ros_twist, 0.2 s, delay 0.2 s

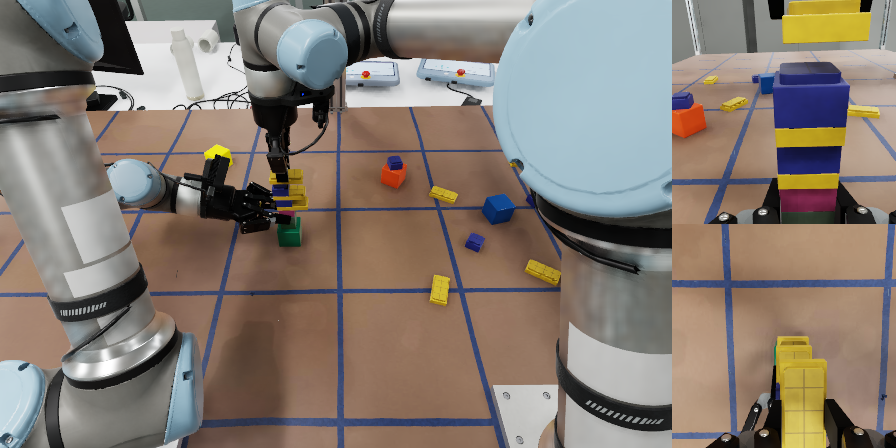R 456 106 197, 0 0 -100, -100 -1 0, 31. L 460 110 81, 1 -97 -26, -100 -1 -1, 32. Camera -138 6 668, 69 0 -72, -1 -100 -1

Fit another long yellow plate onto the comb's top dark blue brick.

right_twist: {linear: {x: 0.000, y: 0.000, z: 0.000}, angular: {x: 0.00, y: 0.00, z: 0.00}}
right_gripper: {position: 0.000}
left_twist: {linear: {x: 0.000, y: 0.000, z: 0.000}, angular: {x: 0.00, y: 0.00, z: 0.00}}
left_gripper: {position: 0.000}
